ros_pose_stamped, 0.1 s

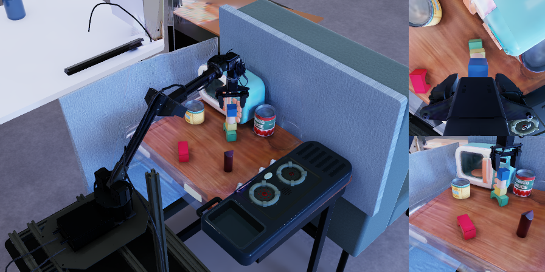R 458 43 136, -2 -1 -100, 81 -59 -1, 56. Camera -359 -791 1058, 48 56 -67, 76 -65 -1
pose: {position: {x: 0.4577, y: 0.0426, z: 0.1361}, orientation: {x: -0.891, y: -0.454, z: 0.008, w: 0.000}}
gripper: {position: 0.0557}

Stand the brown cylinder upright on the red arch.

pose: {position: {x: 0.4349, y: 0.0180, z: 0.1545}, orientation: {x: -0.894, y: -0.449, z: 0.006, w: -0.002}}
gripper: {position: 0.0556}
